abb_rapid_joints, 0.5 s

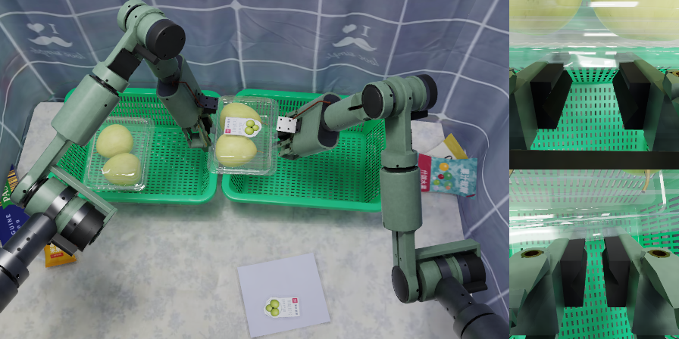R joints 147 -99 -76 -75 14 108 -65, 572 -74 135, 25 40 -88, 97 -14 21, 10. L joints 12 103 -76 -41 -39 105 46, 576 71 136, -11 -28 -95, -99 3 10, 28. Camera 17 -39 1180, 42 1 -91, 3 -100 0
T_ROB_R: MoveAbsJ [147.0,-99.5,-76.4,-75.3,14.3,107.6,-64.8], vmax, fine, tool0;
T_ROB_R: g_MoveTo 10.1;
T_ROB_L: MoveAbsJ [12.1,102.7,-76.1,-40.8,-38.8,105.4,46.2], vmax, fine, tool0;
T_ROB_L: g_MoveTo 28.3;

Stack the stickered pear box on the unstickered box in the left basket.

T_ROB_R: MoveAbsJ [148.0,-100.1,-79.7,-72.7,16.6,103.6,-61.3], vmax, fine, tool0;
T_ROB_R: g_MoveTo 11.7;
T_ROB_L: MoveAbsJ [13.0,99.7,-72.5,-43.1,-41.8,107.4,45.2], vmax, fine, tool0;
T_ROB_L: g_MoveTo 29.8;
